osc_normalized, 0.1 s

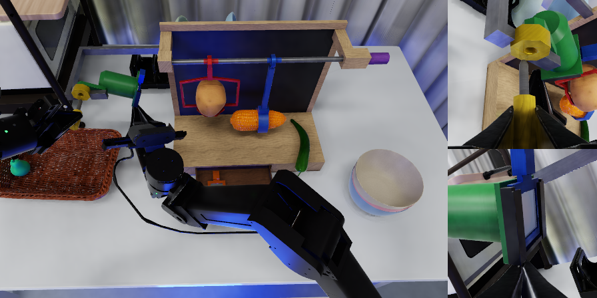R 423 157 205, 91 37 20, 42 -81 -41, 0. L 343 241 268, 72 -48 -50, 4 -70 72, 15. Camera -4 -4 699, 55 -4 -84, -3 -100 3

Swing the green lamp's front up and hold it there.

[0.000, 0.000, 0.000, 0.000, 0.000, 0.000, 0.99, 0.013, 0.000, 0.002, 0.000, 0.000, 0.000, 1.00]
